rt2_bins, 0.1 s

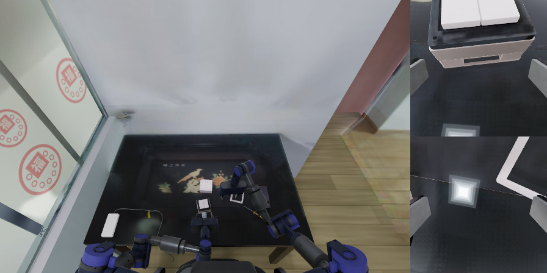R 504 -94 83, 0 11 -99, 15 -98 -11, 90. L 411 68 28, 74 5 -67, 6 -100 -1, 90. Camera -83 25 1316, 67 3 -74, 1 -100 -3

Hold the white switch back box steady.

0 125 157 129 124 122 131 1 128 128 128 128 128 128 1
